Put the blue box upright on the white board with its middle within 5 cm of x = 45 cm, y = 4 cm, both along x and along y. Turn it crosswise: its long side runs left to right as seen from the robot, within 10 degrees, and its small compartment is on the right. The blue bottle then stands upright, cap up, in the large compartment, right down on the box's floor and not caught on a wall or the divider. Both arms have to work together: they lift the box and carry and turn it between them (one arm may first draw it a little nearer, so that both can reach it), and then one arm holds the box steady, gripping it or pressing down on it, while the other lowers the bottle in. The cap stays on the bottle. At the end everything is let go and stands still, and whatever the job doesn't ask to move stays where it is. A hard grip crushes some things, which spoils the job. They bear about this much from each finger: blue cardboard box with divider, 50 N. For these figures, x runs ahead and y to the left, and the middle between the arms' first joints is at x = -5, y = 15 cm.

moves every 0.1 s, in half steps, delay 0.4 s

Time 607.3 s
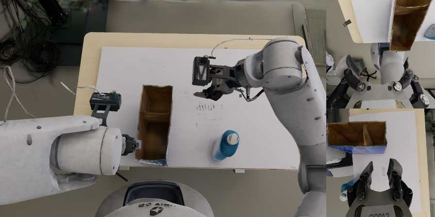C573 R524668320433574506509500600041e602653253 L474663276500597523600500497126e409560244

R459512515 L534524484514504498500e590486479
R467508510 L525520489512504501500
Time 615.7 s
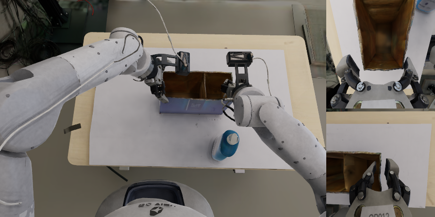C573 R560686333499575566600501500024e615654237 L508689330552585500500500400125e441589275

R503468439493444493517 L498508500496498452500
R502478435491444493510 L496508500496498452500e489566507
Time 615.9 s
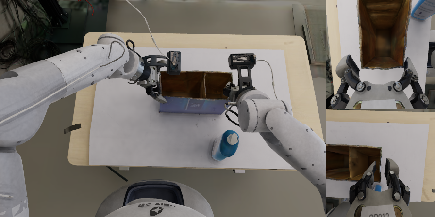C573 R560680327497576565600501504024e618651235 L508690330565576500500500400125e434594276

R506484433491444491515 L496510500499498474493e513534505
R504486433491444491510 L496516500500500498493
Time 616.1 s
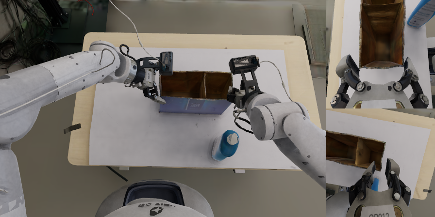C573 R559674321487577562598499521031e621647230 L508690330577564499499500400125e428599277

R504488433491444493513 L504504502500500500486
R504490435491444493508 L502500502500500500486
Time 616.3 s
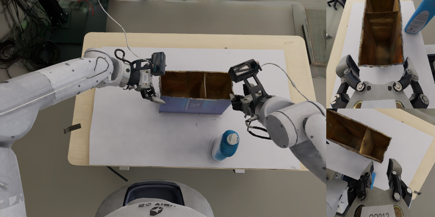C573 R558671314476579556591498542041e625643225 L508689330588548499500499400125e425606277

R506490435489444493507 L502502498500500500486e525488503
R504488435491444493500 L502502498500500500486e530486502
